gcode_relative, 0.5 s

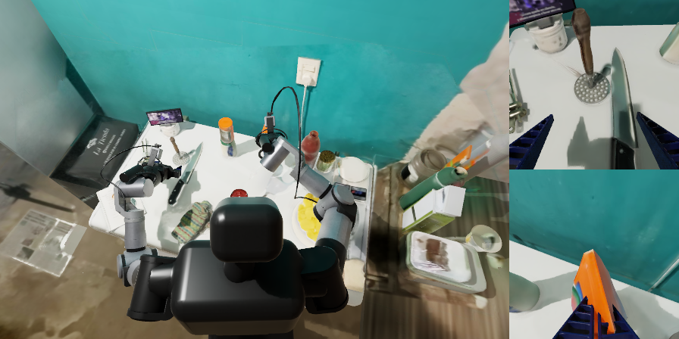R 637 -116 165, 81 7 -58, 8 -100 0, 6. L 533 327 101, 77 -21 -60, -27 -96 -1, 103. Camera -122 -38 1167, 50 -1 -87, -2 -100 0

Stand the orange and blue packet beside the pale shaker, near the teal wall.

T1 G91 G1 X32.9 Y71.7 Z-21.1 A-0.2 B-0.2 C10.4 S0.0
